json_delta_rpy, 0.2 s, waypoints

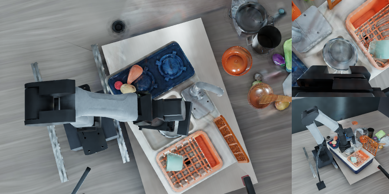R 171 -52 83, 23 -13 -97, -45 -90 2, 17. Camera 126 -181 1525, 4 13 -99, 95 -30 0

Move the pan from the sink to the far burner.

{"arm": {"position": {"x": 7.3, "y": 1.4, "z": 45.4}, "rotation": {"roll": -0.3, "pitch": -2.4, "yaw": -0.2}, "grip": 0.19}}
